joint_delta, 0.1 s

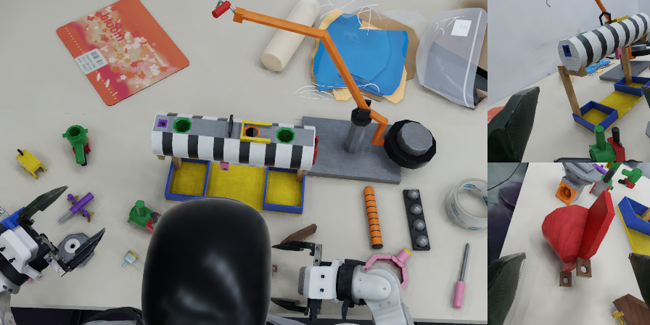R joints 4 -34 3 -7 7 -30 65, 175 -74 47, 21 93 -31, 92 -8 39, 78. L joints 19 43 35 -13 -52 -16 -63, 213 221 190, 70 -70 14, -65 -71 -26, 81. Camera -101 -28 893, 50 1 -87, 3 -100 0

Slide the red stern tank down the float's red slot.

R500500500500500500500501 L482539518586418549441501
